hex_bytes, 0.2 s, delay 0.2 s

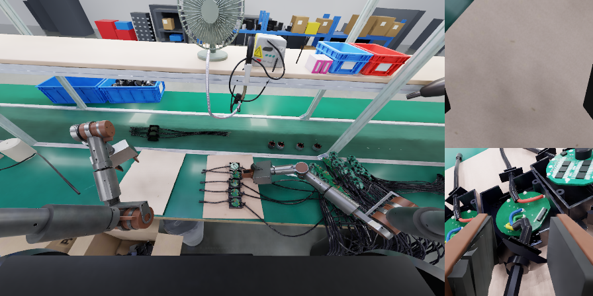R 152 683 432, -86 48 17, 34 28 90, 26. L -448 595 420, 0 97 26, 79 -16 59, 72. Base. Head 0 49. Camera 720, 3 74 67, 100 -4 0

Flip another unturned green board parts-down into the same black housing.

7DF8007FB7F28CD6B6B9A800800800800800800000800800800800800
